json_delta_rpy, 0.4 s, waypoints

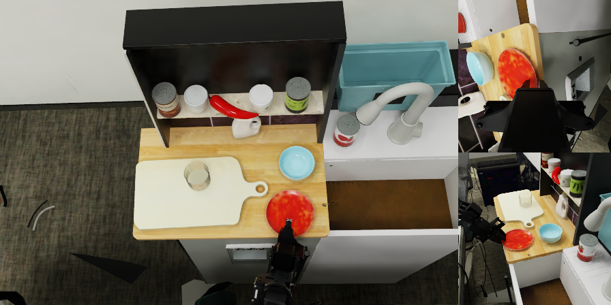R 208 -46 16, 63 -12 -77, -75 15 -64, 11. Camera -1 0 937, 39 7 -92, 1 -100 -7

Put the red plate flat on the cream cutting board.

{"arm": {"position": {"x": 2.0, "y": -2.0, "z": 0.0}, "rotation": {"roll": -0.2, "pitch": -0.1, "yaw": 0.2}, "grip": 0.00}}
